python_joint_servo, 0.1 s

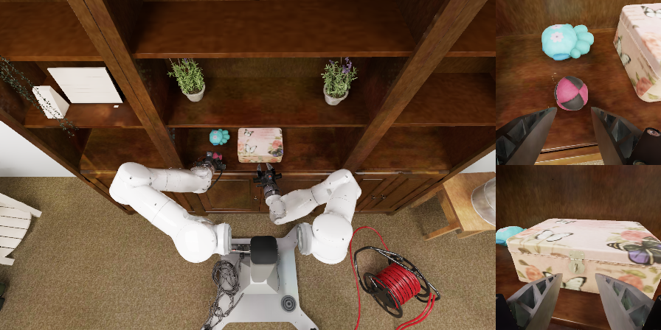R joints -25 -62 -38 -106 61 -35 -82, 470 -27 66, 96 18 -22, 18 -98 -1, 38. L joints 153 37 -111 -118 -114 -14 33, 498 231 78, 73 -10 -68, -14 -99 0, 37. Camera -187 41 1264, 49 1 -87, 0 -100 -1
right.servo_j([-0.437, -1.077, -0.663, -1.858, 1.062, -0.618, -1.435])
right.gripper.move(0.038)
left.servo_j([2.666, 0.640, -1.945, -2.053, -1.992, -0.252, 0.569])
left.gripper.move(0.037)

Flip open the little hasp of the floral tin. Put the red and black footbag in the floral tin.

right.servo_j([-0.485, -1.071, -0.623, -1.837, 1.029, -0.585, -1.415])
left.servo_j([2.684, 0.650, -1.959, -2.045, -2.010, -0.257, 0.574])
left.gripper.move(0.038)
